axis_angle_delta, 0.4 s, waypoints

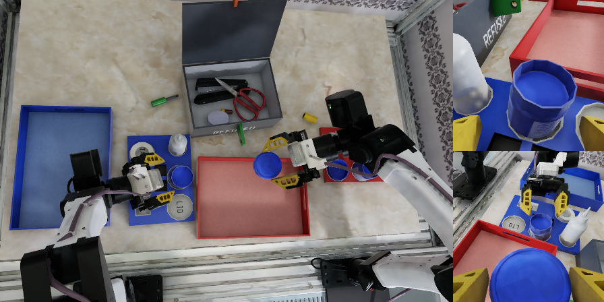R 263 -26 202, -19 87 -45, 95 27 12, 59. L 262 196 55, 27 -89 -36, -96 -28 -1, 72. Camera 153 202 860, 20 -19 -96, -5 -98 19

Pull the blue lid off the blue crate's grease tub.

right position: 0.0 0.0 0.0; gripper: 1.9
left position: -0.4 -0.2 1.1; rotation: -0.67 -0.01 -0.74 1.5; gripper: 7.2
